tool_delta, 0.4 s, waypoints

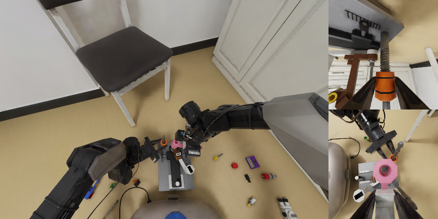R 88 531 137, -21 98 -3, 7 5 100, 30. L -7 636 174, 78 37 50, -53 -1 85, 32. Camera 823, 0 86 51, 100 0 0

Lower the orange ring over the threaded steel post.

R500500500500500500484 L506501503501501500484
